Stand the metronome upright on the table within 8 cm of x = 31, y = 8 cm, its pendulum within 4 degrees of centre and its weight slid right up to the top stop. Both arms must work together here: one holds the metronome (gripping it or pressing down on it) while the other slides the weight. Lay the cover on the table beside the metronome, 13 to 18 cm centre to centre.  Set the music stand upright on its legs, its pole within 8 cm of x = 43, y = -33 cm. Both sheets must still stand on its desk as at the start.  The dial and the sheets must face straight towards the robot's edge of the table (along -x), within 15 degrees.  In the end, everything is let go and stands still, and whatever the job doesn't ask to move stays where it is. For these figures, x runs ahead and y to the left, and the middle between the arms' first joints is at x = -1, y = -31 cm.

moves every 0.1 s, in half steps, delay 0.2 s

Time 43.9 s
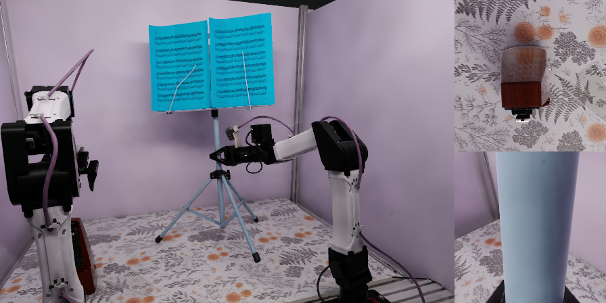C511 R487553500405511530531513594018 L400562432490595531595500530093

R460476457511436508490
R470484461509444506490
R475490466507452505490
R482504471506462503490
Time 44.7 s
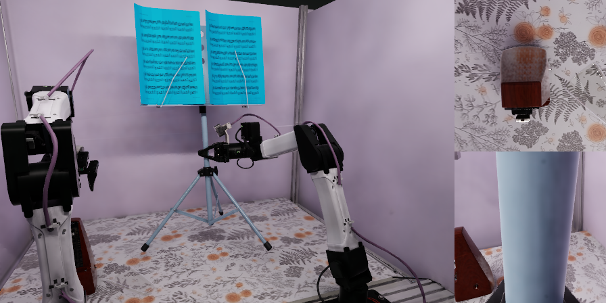C511 R477550494401504485486511598018 L400562432490595531595500530093

R495544491506492501490
R498556489506492501490
R497568491504494499490
R497570493500494498490
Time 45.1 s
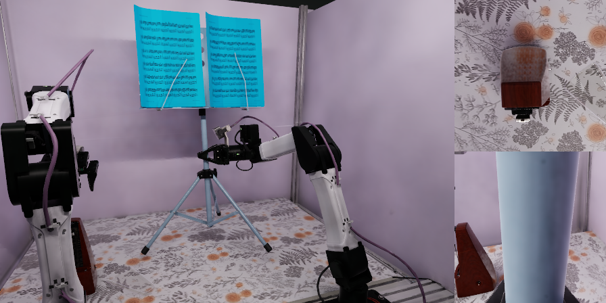C511 R477552493402504483483508598018 L400562432490595531595500530093

R495566495
R495560495
R495558495495496495490
R497556495493496495490
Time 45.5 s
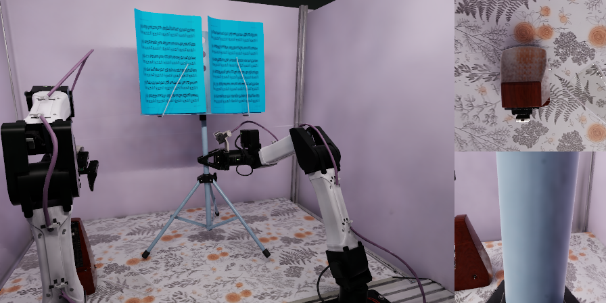C511 R477556493402503482482504598018 L400562432490595531595500530093

R497552495493498495490
R497550495491498494540
R496548497491498494540
R496548497489498492540
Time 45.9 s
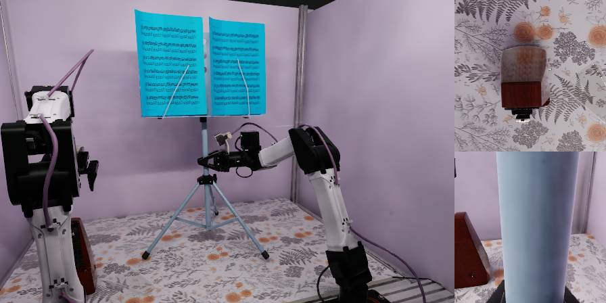C511 R477557493402502481481501598021 L400562432490595531595500530093

R496556497482498489522
R496558497480498489517
R496554499482498489508
R494540501485498492500
